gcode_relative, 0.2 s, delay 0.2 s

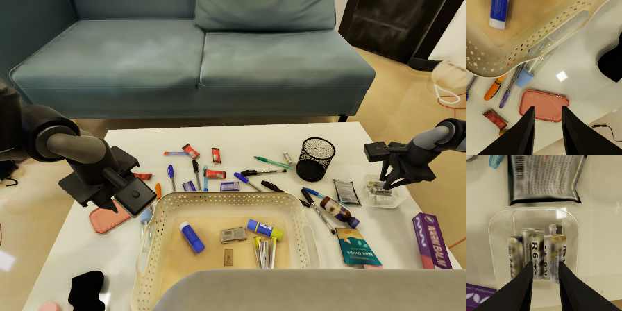R 423 -335 59, 0 17 -99, 100 -7 -1, 23. L 298 270 157, -2 0 -100, -82 57 1, 24. Base. Camera 65 61 529, 69 -1 -72, 0 -100 1

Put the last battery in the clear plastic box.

T1 G91 G1 X0.3 Y0.8 Z0.2 A0.1 B-0.2 C0.1 S22.4
T2 G91 G1 X0.0 Y0.0 Z0.0 A0.0 B0.0 C0.0 S24.4
